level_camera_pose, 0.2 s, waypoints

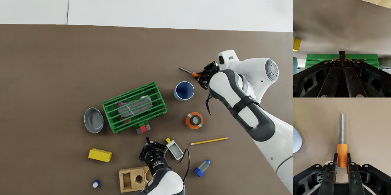R 263 854 235, -38 91 18, 45 1 89, 19. L 25 847 -57, -29 65 71, -93 0 -38, 0. Camera 875, 2 99 15, 100 -2 0
R566714309462591518545501589019 L506712236471565571407500462000

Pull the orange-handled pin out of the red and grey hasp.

R566715310461590519544500590000 L506712236471565570407500462000
